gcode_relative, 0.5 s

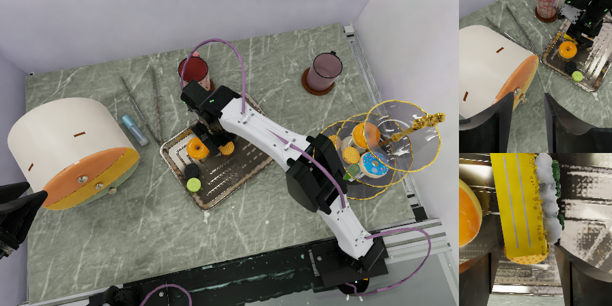R 373 -30 21, 7 4 -100, 52 -86 0, 62. L 251 294 375, 76 -49 -42, -54 -84 0, 34. Camera 148 3 761, 25 -5 -97, -20 -98 0

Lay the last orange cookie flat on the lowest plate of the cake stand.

T1 G91 G1 X-0.2 Y-0.6 Z-0.3 A0.0 B0.0 C0.0 S36.4
T2 G91 G1 X0.0 Y0.0 Z0.0 A0.0 B0.0 C0.0 S34.5
